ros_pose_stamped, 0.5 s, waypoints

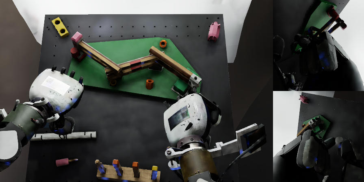R 362 -148 99, 9 5 -99, -96 -25 -10, 13, tips 41 90 64, 42 51 69, 23 74 2, 36 73 -13, 47 71 -29. L 422 135 77, -8 -43 -90, 97 -23 3, 22, tips 35 -95 76, 32 -46 78, 25 -73 17, 41 -70 5, 56 -67 -8. Camera 153 -24 854, 38 1 -93, -4 -100 -3
right_pose: {position: {x: 0.3620, y: -0.1477, z: 0.0992}, orientation: {x: -0.790, y: 0.610, z: -0.019, w: 0.048}}
right_gripper: {position: 0.0133}
right_thumb: {thumb_x: 0.0408, thumb_y: 0.0899, thumb_z: 0.0640}
right_index: {index_x: 0.0423, index_y: 0.0510, index_z: 0.0689}
right_middle: {middle_x: 0.0226, middle_y: 0.0741, middle_z: 0.0018}
right_ring: {ring_x: 0.0359, ring_y: 0.0730, ring_z: -0.0129}
right_little: {little_x: 0.0473, little_y: 0.0709, little_z: -0.0289}
left_pose: {position: {x: 0.4216, y: 0.1346, z: 0.0771}, orientation: {x: 0.765, y: 0.603, z: -0.168, w: 0.151}}
left_gripper: {position: 0.0217}
left_thumb: {thumb_x: 0.0347, thumb_y: -0.0955, thumb_z: 0.0757}
left_index: {index_x: 0.0322, index_y: -0.0457, index_z: 0.0776}
left_middle: {middle_x: 0.0255, middle_y: -0.0731, middle_z: 0.0168}
left_ring: {ring_x: 0.0408, ring_y: -0.0698, ring_z: 0.0048}
left_little: {little_x: 0.0563, little_y: -0.0667, little_z: -0.0076}

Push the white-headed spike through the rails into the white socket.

right_pose: {position: {x: 0.4105, y: -0.1488, z: 0.1322}, orientation: {x: -0.837, y: 0.530, z: -0.126, w: -0.041}}
right_gripper: {position: 0.0000}
left_pose: {position: {x: 0.3382, y: 0.1680, z: 0.0403}, orientation: {x: 0.674, y: 0.714, z: -0.151, w: 0.115}}
left_gripper: {position: 0.0279}
